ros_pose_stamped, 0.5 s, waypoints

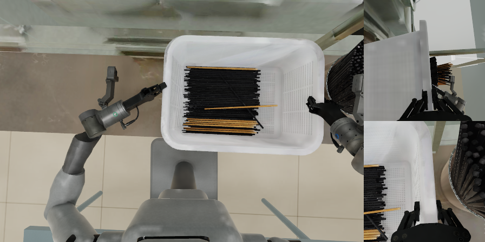R 388 -418 170, 59 -2 -81, -3 -100 0, 29. L 428 64 179, 49 -87 -1, 1 0 100, 8. Camera 295 -6 837, 3 2 -100, 1 -100 -2
right_pose: {position: {x: 0.3885, y: -0.4185, z: 0.1705}, orientation: {x: 0.951, y: -0.014, z: 0.310, w: 0.007}}
right_gripper: {position: 0.0286}
left_pose: {position: {x: 0.4278, y: 0.0637, z: 0.1789}, orientation: {x: 0.685, y: 0.183, z: 0.177, w: 0.682}}
left_gripper: {position: 0.0081}

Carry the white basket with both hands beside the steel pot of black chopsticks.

right_pose: {position: {x: 0.3865, y: -0.4192, z: 0.1620}, orientation: {x: 0.952, y: -0.014, z: 0.306, w: 0.003}}
right_gripper: {position: 0.0000}
left_pose: {position: {x: 0.4288, y: 0.0626, z: 0.1741}, orientation: {x: 0.687, y: 0.177, z: 0.177, w: 0.683}}
left_gripper: {position: 0.0000}
